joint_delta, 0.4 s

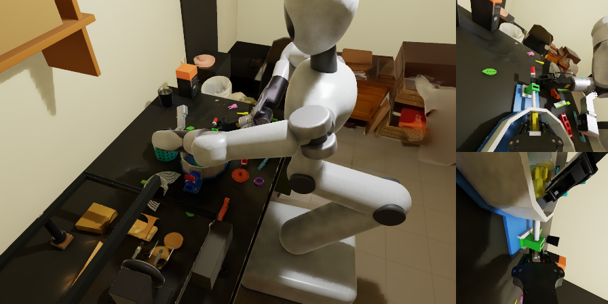R joints 50 52 -105 -116 20 63 -43, 422 -180 49, 89 -1 -46, 46 2 89, 18. L joints -73 6 112 -34 -73 17 -70, 427 -61 51, -34 -72 -61, -86 -2 51, 20. Camera 44 879 976, 21 -69 -69, -96 -29 0

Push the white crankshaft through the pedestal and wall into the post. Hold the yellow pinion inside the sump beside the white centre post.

R496495503502501503496512 L500500501500498499500511
